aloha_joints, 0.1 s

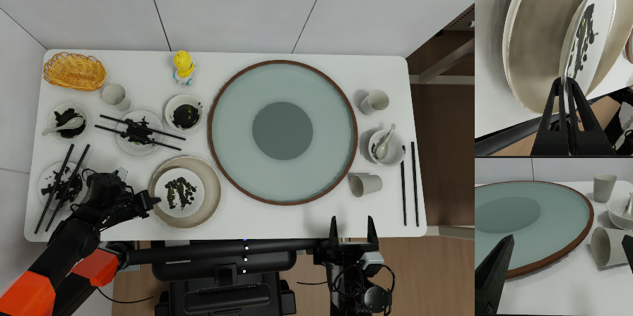R joints -2 -1 -2 2 3 2, 113 -330 115, 100 0 2, 0 -100 -3, 90. L joints -21 76 -34 20 -29 -48, 166 187 73, 23 -58 -78, 28 -73 62, 5. Camera 150 7 853, 17 -5 -98, -1 -100 5
[-0.369, 1.330, -0.589, 0.354, -0.498, -0.836, 0.05, -0.028, -0.025, -0.029, 0.039, 0.049, 0.034, 1.00]

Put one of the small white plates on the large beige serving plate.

[-0.365, 1.327, -0.595, 0.346, -0.537, -0.832, 0.00, -0.028, -0.025, -0.029, 0.039, 0.049, 0.034, 1.00]
